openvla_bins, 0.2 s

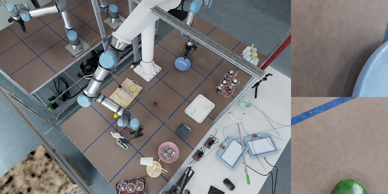R -92 364 1929, 0 45 89, -93 34 -17, 77. L 503 -498 2394, -21 82 53, -33 45 -83, 24. Camera 1939, 0 -45 -89

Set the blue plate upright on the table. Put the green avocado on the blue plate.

128 128 130 128 128 128 214 128 128 127 128 128 128 0
